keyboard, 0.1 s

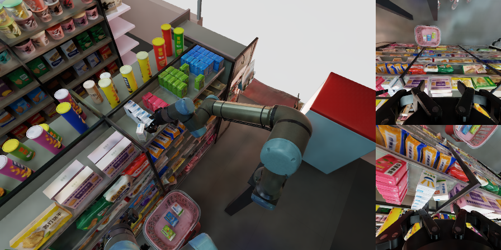R -212 887 559, -68 72 16, -24 -1 -97, 72. L -240 741 55, -38 88 29, -61 0 -79, 88. Camera 1055, 0 85 53, 100 0 0

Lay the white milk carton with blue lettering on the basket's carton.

R> a13 f5 w2 k1 q2 l5
